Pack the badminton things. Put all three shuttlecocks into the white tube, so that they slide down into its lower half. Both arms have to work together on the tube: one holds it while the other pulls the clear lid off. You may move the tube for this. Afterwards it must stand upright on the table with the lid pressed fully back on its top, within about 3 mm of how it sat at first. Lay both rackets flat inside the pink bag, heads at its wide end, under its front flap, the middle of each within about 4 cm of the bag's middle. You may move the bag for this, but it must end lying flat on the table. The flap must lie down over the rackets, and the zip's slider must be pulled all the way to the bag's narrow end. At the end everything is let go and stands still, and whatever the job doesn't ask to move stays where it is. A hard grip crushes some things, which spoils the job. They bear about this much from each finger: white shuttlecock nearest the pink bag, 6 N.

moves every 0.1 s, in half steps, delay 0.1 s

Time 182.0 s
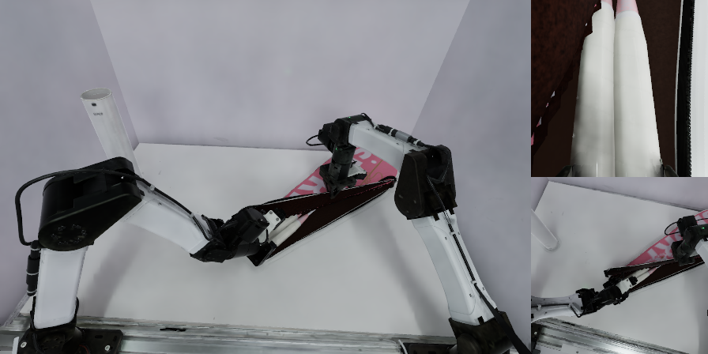C541 R558655407501600499460501592002 L505663369548567557567514427050

R501500494 L472516489491502513500
R499500493 L473516488491502513500
R499500493 L473516488491502513500
R501500494 L473516488491502513500
R501500494 L473516488491502513500
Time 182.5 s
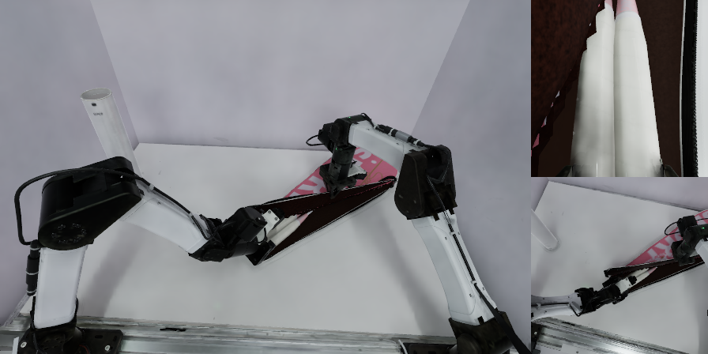C541 R558655407501600499460501592002 L504663370548567556566514426050

R501500494 L478514486492502511500
R500500496 L481514485492502511500
R500500496 L485514485493502510500
L489514487494502508500
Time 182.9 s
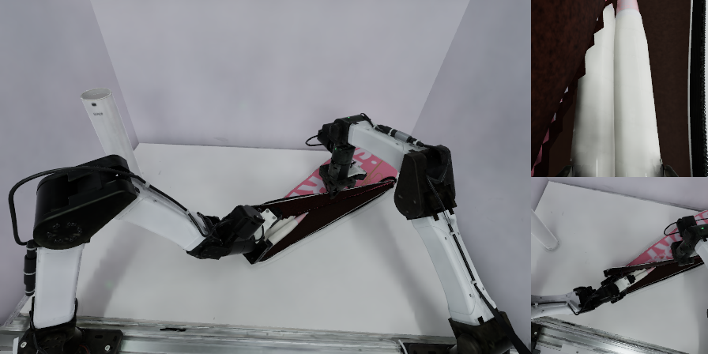C541 R558655406501600498460502592002 L502663370547569555566515426050

L492514489496502507500
R504500502 L496514491
R504500502 L496512491
R504500502 L498512492
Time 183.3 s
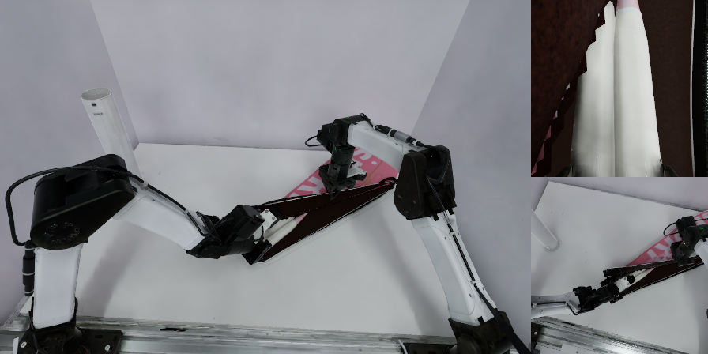C541 R558655406501600498460502592002 L501663369546570555565515426050

R504500502 L498512492
R503500504 L498512492
R503500504 L498512492
L497510494
L497510494
L497510494
L497510494
L497510494
L497510494
L499508493498500504514
L501504494498500504510
L503504495499500502507
R497504505 L524482506505500491500
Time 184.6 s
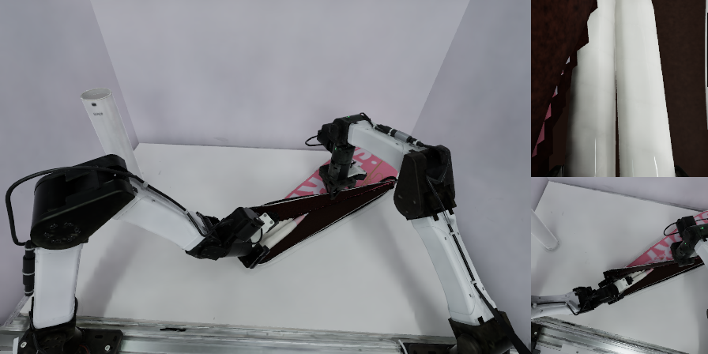C541 R558655405501600497459503591002 L499666368542574552565516425060

R497502505 L520458497505500491500
R497502505 L515434490505500491500
R497502505 L509408480505500491500
R500502504 L506386476507498488500
R499504506 L496364469506494476500
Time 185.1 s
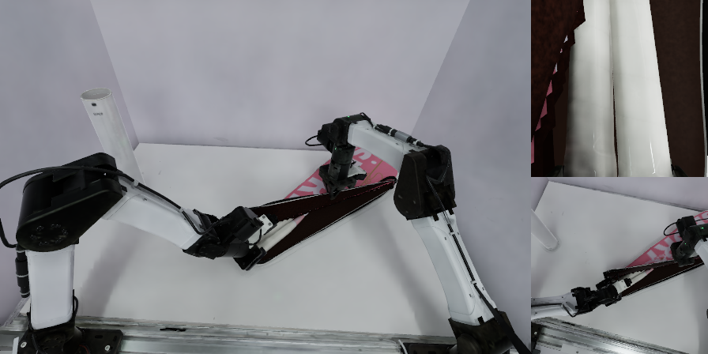C541 R558655405501600497459503591001 L495664364537579549562518424060

R500504504 L495344463508492464500
R498504504 L479354466493480435478
R498504504 L470370475482470411478
R498504504 L464396483469462393467
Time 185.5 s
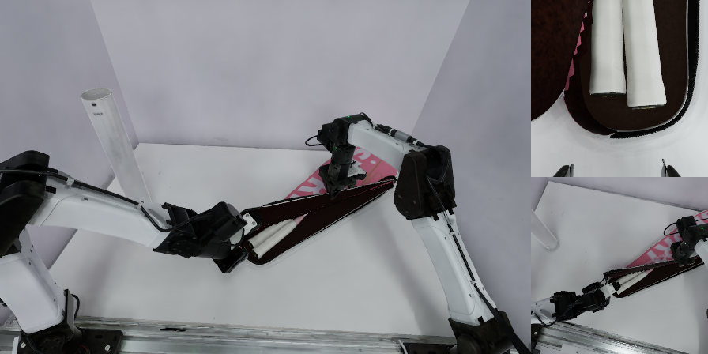C541 R558655405501600497458503591001 L483654354536582545565513425045

R500504504 L469404495463458381480
R500502504 L486394504465456370469
R498504504 L497382505466458364480
R499504502 L531374519486472386491
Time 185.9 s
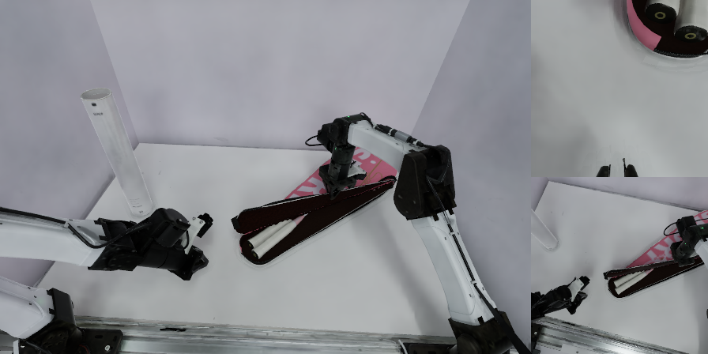C541 R558655405501600497458503591002 L463657346549579537581474448005

L559372529504486412500
L581372536519500435500
L575382538524504447500
L568390538527504453500
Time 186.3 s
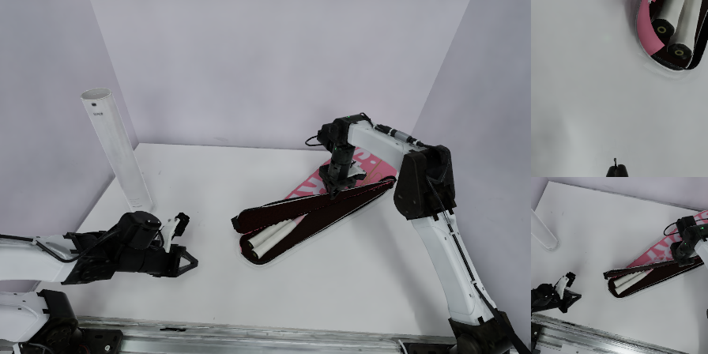C541 R558655405501600497458503591002 L460655344562570535578449464000

L564392541528502456500
L560394541530502460500
L553402542529502463500
L546412538528502469500
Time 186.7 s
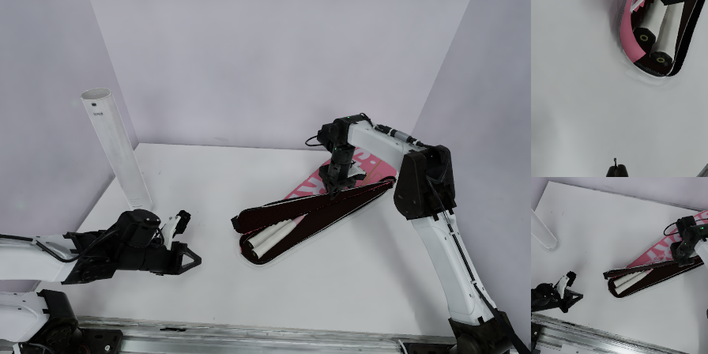C541 R557655405501600497458503591002 L463652345567566535574443464000

L538426531525502475500
L525444525519500481500
L518460517516500486500
L513472514513500489500
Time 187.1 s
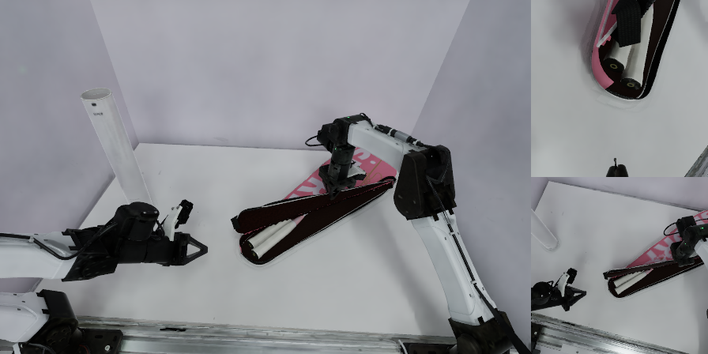C541 R557655405501600497458503591002 L467645348572557539569440460000

L509480509509500491500
L505490507505498496500
hold
L497504501
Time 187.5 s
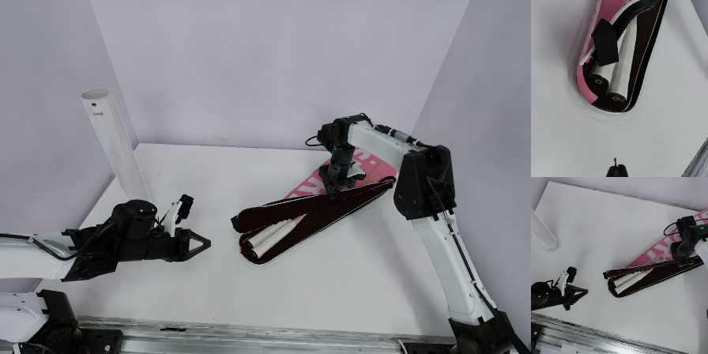C541 R557655406500600497459503591002 L469641349575551541566438456000

L496508500
L496508500
L496508500
L496508500
L496508498
L496506498
L496506498
L496506498
R495504497519498508499 L496506498
R487506495539496516499 L498506499
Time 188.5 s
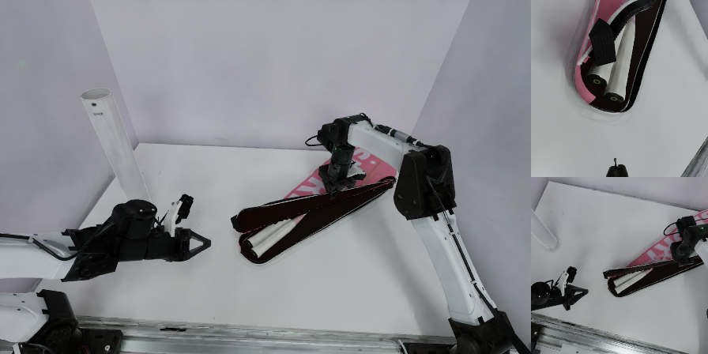C541 R557656406500600498459502591002 L469641349575552541566438457000

R481500497559494525499 L498504499
R473502504566494528499
R461504518572492531499
R456504520573492532499
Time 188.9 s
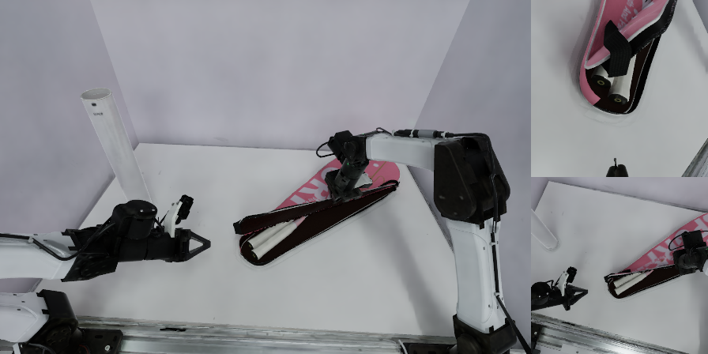C541 R559656402491597522462476589002 L469641349575552541566439457000

R454506519575492533499
R455506517577492534499
R459506514575492533499
R465508511573490532499
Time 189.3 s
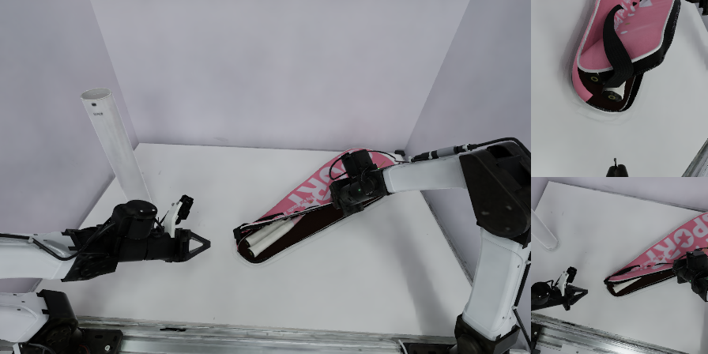C541 R558656402478581554469442575002 L469642349575552541566439457000

R469508506570490530499
R474508502568488529499
R474504502548488521519
R476502499528488511519
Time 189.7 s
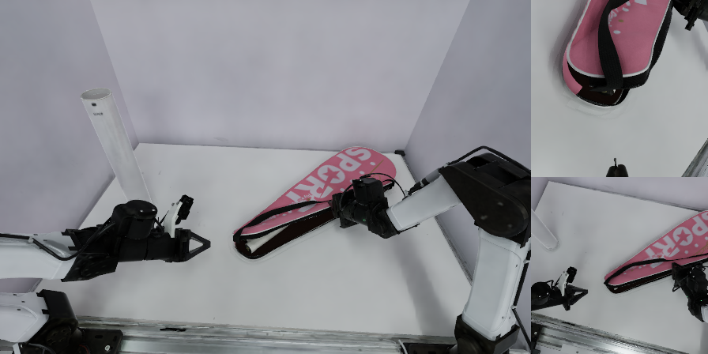C541 R557658403468554578480416550003 L469642349575552541566439457000

R475496496513488505516
R472470506516488504500
R473472504512488502500
R474476502511488501500
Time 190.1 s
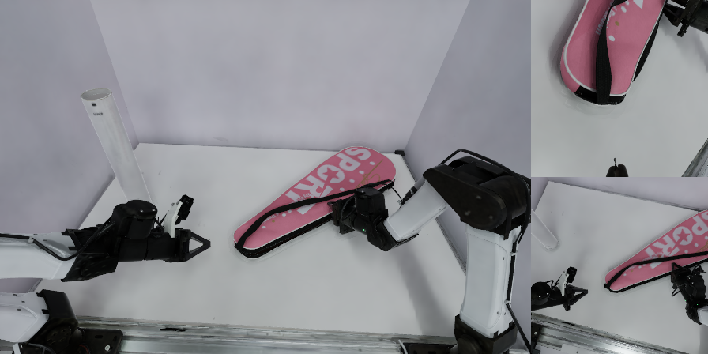C541 R557661403467550580482413547019 L469642349575552541566439457000

R475480500509488500500 L502522508
R481484501509490500500 L507542517
R494480486505492498500 L508560523
R508476472 L507564524
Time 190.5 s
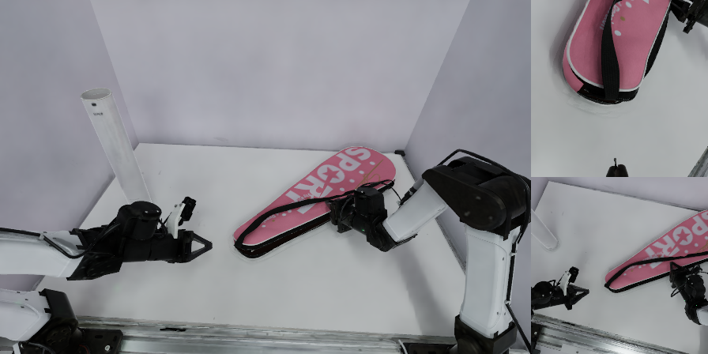C541 R554659403464547581481412543019 L470648350573556539568440459000

R520474458 L508554532508498493500
R522460455 L514542534513498489500
R522454458 L514518525514502487500
R524462454 L509494518515502488500
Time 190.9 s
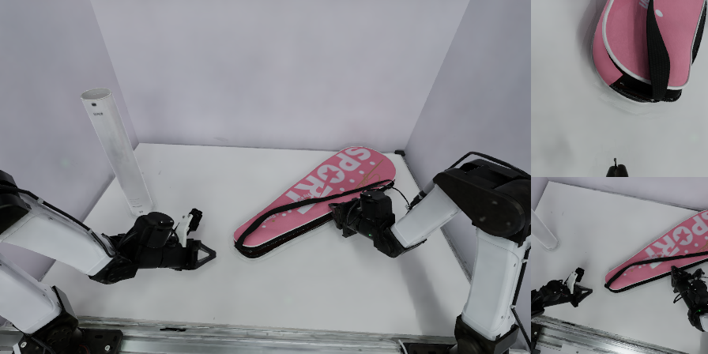C541 R557655396463546580480411542019 L470661353571559539571440462000

R529440463502498496500 L506472514515502488500
R530418473500496491500 L504474509512504490500
R553432503507484474506 L499484502507504495500
R577468525512474456506 L497488501506504497500
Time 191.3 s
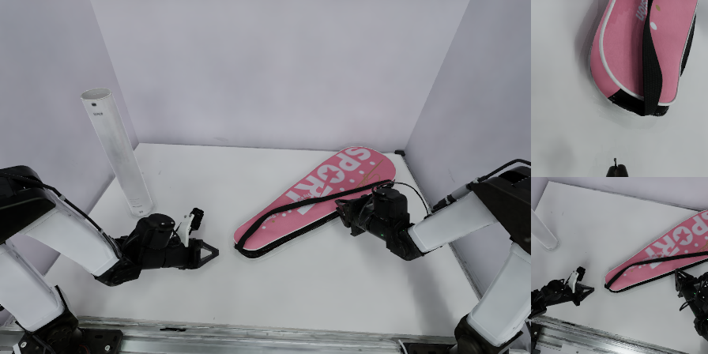C541 R558644392460542582479409536020 L472659355573554542568439460000

R598520545511466440510 L496492498506502497500
R596542549511458431506 L499494497
R581540548516450431509 L501494498
R576532549519446433506 L502494501
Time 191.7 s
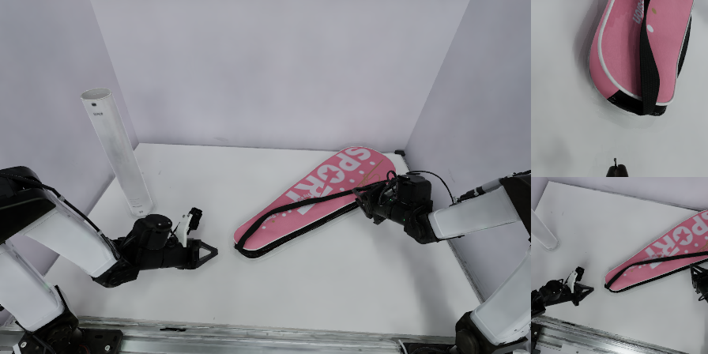C541 R573642399461545581454415525031 L471658355574553542567439458000

R576528549522444433509
R578528550522444433506
R578526548522444433509
R580530545521444434506
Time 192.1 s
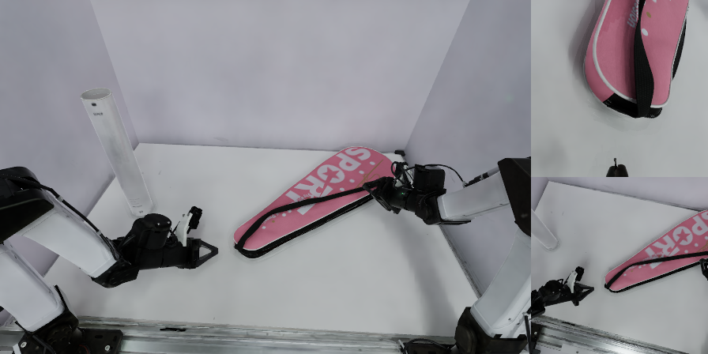C541 R587645410458548577424436499042 L471657355574551543567439457000

R581532543520446436509
R583534540519446435506
R570532530514454444507
R556528518511460454500
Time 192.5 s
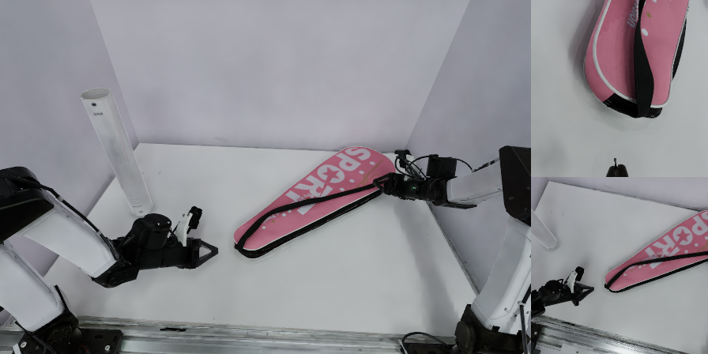C541 R598648418457551574411460476051 L471657355574551543567439457000

R546526511506466463505
R544524512503468468500
R549522515504472471500
R551520516503474472500
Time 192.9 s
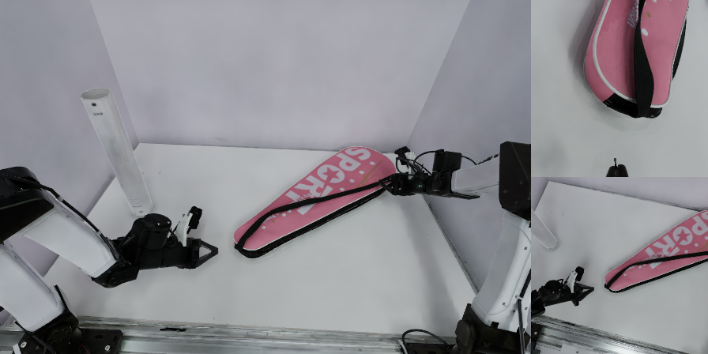C541 R605650423456554572411482459056 L471657355574551543567439457000

R549522510503474472505
R548522512503474472505
R535518503500482482500
R522514493496488491500
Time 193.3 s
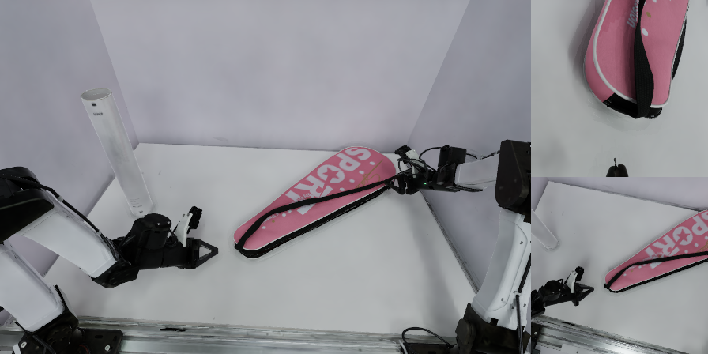C541 R612652428457557570415502447060 L471657355574551543567439457000

R510512485491494500500
R507508488491496504500
R507504490492498507500
R509504491492500507500
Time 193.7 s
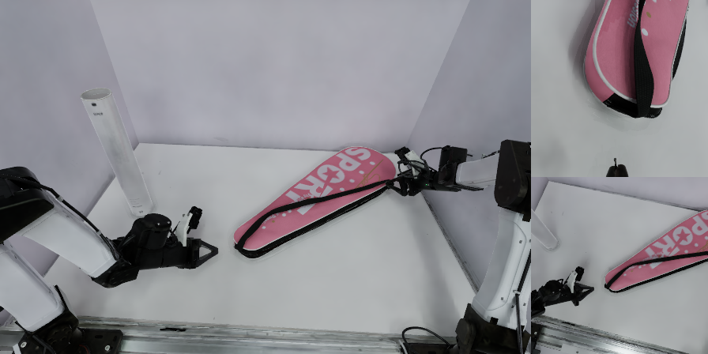C541 R612653427457558569417504445060 L471657355574551543567439457000

R509504491492500507500
R506506492493502505500
R501506494
R497504496
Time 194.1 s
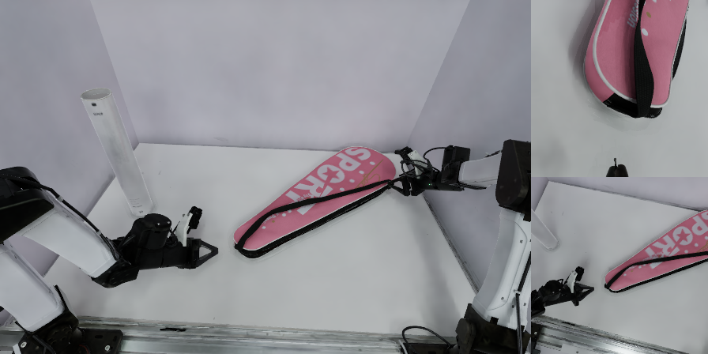C541 R614653426456559567417500445060 L471657355574551543567439457000

hold
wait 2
R501516498 L509510514499502502500
R502534496500504500500 L515520526499504502500
R504548493500506500500 L524528540500506500500
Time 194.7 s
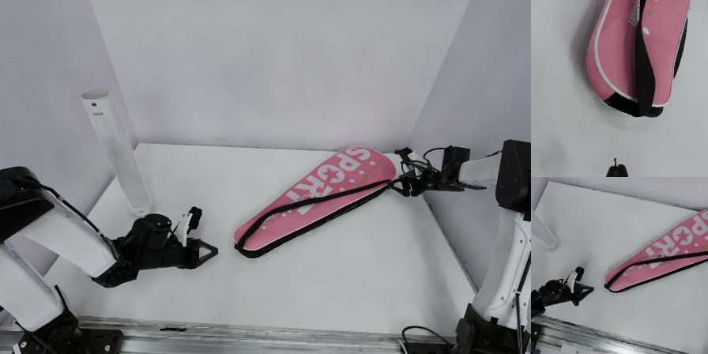C541 R613654426455560567417499445060 L471659355573554542568439459000

R505558491500508500500 L534524547504508497500
R500552496503508499500 L541508547508510493500
R498542508504508497500 L543498543512512490500
R496528516505506496500 L539494537512510490500
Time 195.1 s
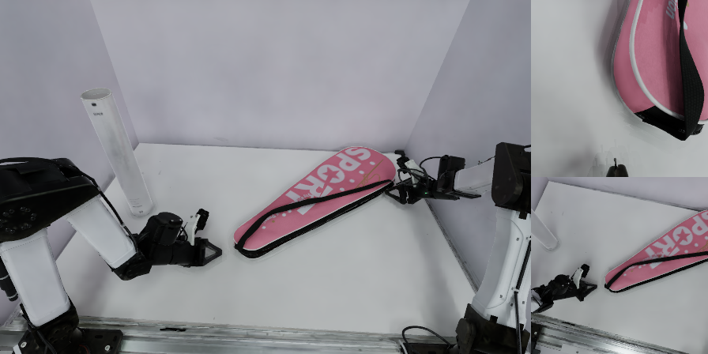C541 R613662425455560566416497446060 L474666361573557539569439461000

R495518522505506496500 L533494531511508492500
R495512518503506495500 L525492520510506494500
R496502516506506494500 L521486516510506494500
R497496514506504494500 L519484512510506494500
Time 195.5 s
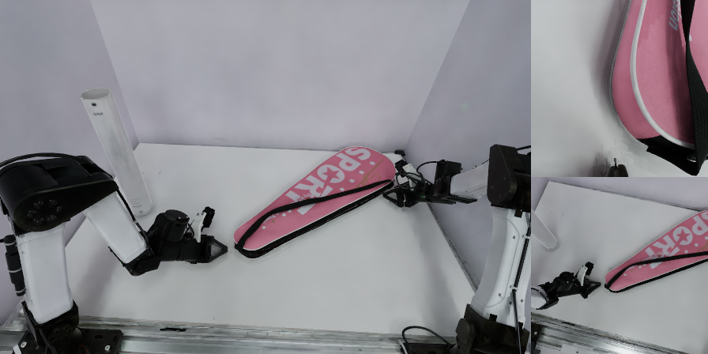C541 R613665426456560567415496447060 L476667363573556539568439460000

R500496513504504493500 L517484511510506494500
R499498511504504493500 L517484511510506494500
R499498511504504493500 L515486510509506496500
R500498509503502495500 L513488509507504495500
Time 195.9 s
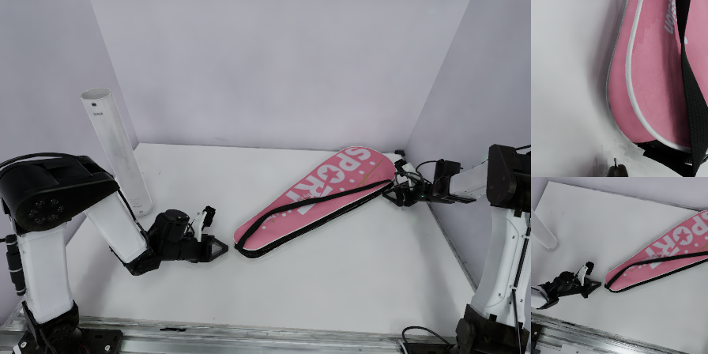C541 R613665426457559568415498448060 L477667364574554539567439458000

R499498506 L509490505506504497500
L504496502
hold
hold
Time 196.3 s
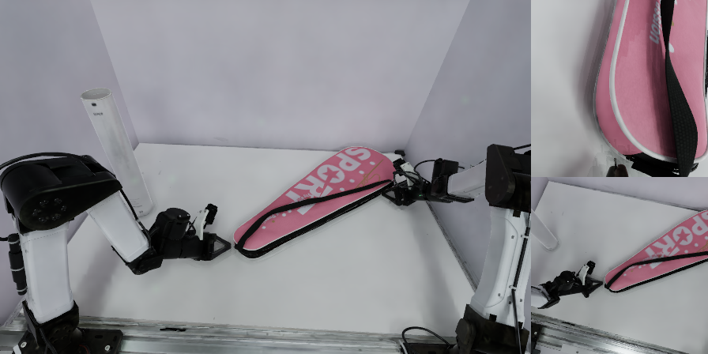C541 R613665427458560569414500448060 L478665365576552539565439455000

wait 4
R497498505
R492498511
R489498517
R486500518
